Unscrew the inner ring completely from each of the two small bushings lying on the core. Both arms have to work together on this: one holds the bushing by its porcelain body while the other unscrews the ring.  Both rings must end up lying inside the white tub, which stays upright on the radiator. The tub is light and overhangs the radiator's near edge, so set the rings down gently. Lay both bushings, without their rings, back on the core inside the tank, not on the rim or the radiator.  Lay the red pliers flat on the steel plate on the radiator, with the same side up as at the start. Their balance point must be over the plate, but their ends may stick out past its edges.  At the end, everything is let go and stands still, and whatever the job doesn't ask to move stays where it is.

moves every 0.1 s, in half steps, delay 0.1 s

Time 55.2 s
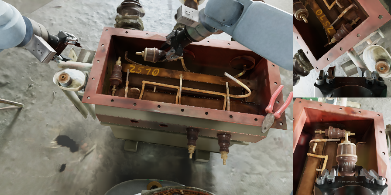C566 R509669371443581516501481598041e604588289 L443658364530585544427550453058e377580254

R474418551551468536490 L574456509548558484500
R472424550544472533490 L572458509546558484500
R480428553538478530490 L570460510546558484500
R487442546527486523490 L566462512542554485500
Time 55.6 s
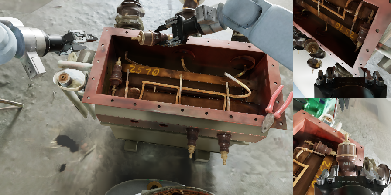C566 R504655379423559523488451586041e610593287 L459648367560562551425565509061e372590250

R492452537518492516490 L562464515541550487500
R495470523511496507490 L560464517537544489500
R493480513 L559464519533540490500
R497488506 L548472516525530493500
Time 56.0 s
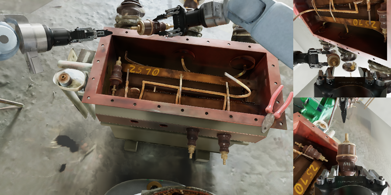C566 R503651383419553524488444582041e610595288 L473639369581542541441563551061e373592256

R497486506 L536480516518520496500
R497486506 L517490508508508499500e515484520
R497486506 L505498505e507488507
R497488504
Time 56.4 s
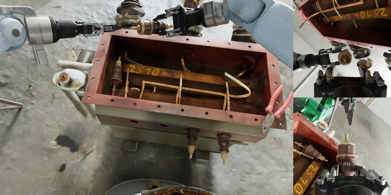C566 R503651383418553524488444582041e610595288 L477636371584538537446560560061e376590262

R498492504
R498496502
hold
hold
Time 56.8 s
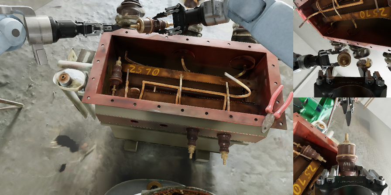C566 R503650384418552525489443581041e610595288 L477636371584538538446559560061e377589263

hold
L519508504
L537512510
L556522515
L563526521
L559528521
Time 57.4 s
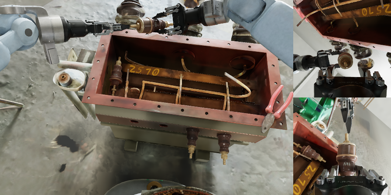C566 R503650384418552525489443581041e609595288 L487639375584538538446559560061e381588269

L553526522
L543522521
L536520518
L519510510500500500460
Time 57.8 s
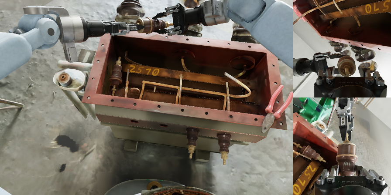C566 R503650384418552525489443581041e609595288 L496644379584538538446559560061e386587276

L506504503500500500460
L498498502500500500460
L498498500500500500460
L498498500500500500460
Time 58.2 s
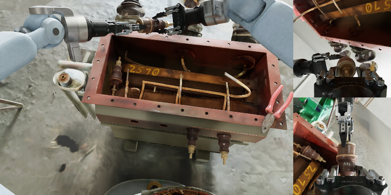C566 R503649384418552525489443581041e609595288 L497644379584539537446559560049e387587278

L500498500500500500460
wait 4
L496496500460482483490
L492496499421464465490
L492496497408458459490
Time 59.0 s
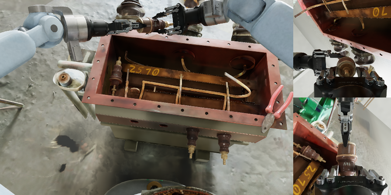C566 R503649384418552525489443581041e609595288 L497644379585538537449580532049e387587277

L492498497408458459490
L492500497406458459490
L490500497404458459490
R504502500 L490502499400456458490
